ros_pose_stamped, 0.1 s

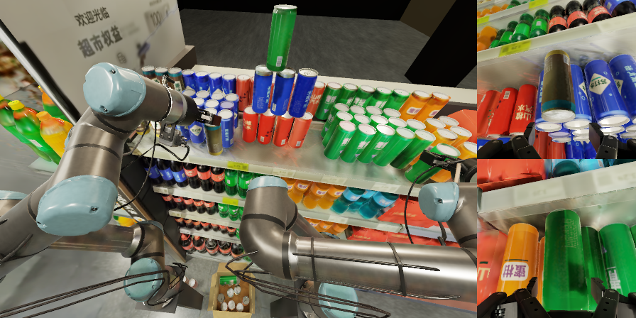R 337 -579 109, 85 -26 -45, 30 96 1, 73. L 383 135 170, 72 -26 -64, 35 94 1, 73. Camera -79 5 502, 67 4 -75, 8 -100 2
right_pose: {position: {x: 0.3372, y: -0.5793, z: 0.1088}, orientation: {x: 0.129, y: 0.841, z: -0.076, w: 0.520}}
right_gripper: {position: 0.0733}
left_pose: {position: {x: 0.3827, y: 0.1346, z: 0.1696}, orientation: {x: 0.161, y: 0.892, z: -0.072, w: 0.416}}
left_gripper: {position: 0.0727}

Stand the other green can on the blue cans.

right_pose: {position: {x: 0.3375, y: -0.5784, z: 0.1072}, orientation: {x: 0.127, y: 0.838, z: -0.078, w: 0.525}}
right_gripper: {position: 0.0329}
left_pose: {position: {x: 0.3826, y: 0.1345, z: 0.1694}, orientation: {x: 0.161, y: 0.892, z: -0.071, w: 0.416}}
left_gripper: {position: 0.0731}
